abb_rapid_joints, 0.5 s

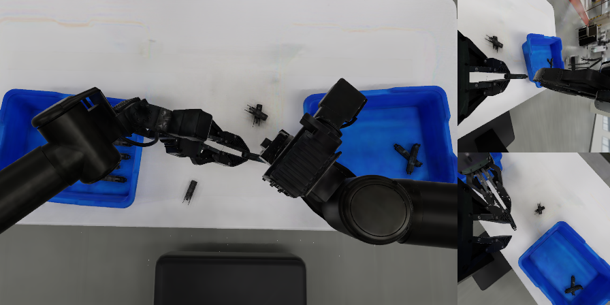R joints -83 -43 93 -127 -163 -34 -85, 381 -87 177, 9 -2 -100, -61 -79 -4, 29. L joints -58 43 -77 -93 32 12 -53, 404 -16 117, -16 -77 -61, -98 21 0, 13. Camera 300 8 851, 14 0 -99, 2 -100 0
T_ROB_R: MoveAbsJ [-82.6,-42.7,92.8,-127.5,-163.3,-33.9,-84.6], vmax, fine, tool0;
T_ROB_R: g_MoveTo 29.4;
T_ROB_L: MoveAbsJ [-57.8,43.1,-76.7,-93.0,32.5,11.7,-53.0], vmax, fine, tool0;
T_ROB_L: g_MoveTo 13.3;

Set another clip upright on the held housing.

T_ROB_R: MoveAbsJ [-83.4,-34.0,100.6,-127.7,-159.4,-40.3,-80.7], vmax, fine, tool0;
T_ROB_R: g_MoveTo 29.9;
T_ROB_L: MoveAbsJ [-59.4,34.5,-75.5,-77.3,27.8,1.5,-66.2], vmax, fine, tool0;
T_ROB_L: g_MoveTo 0.0;
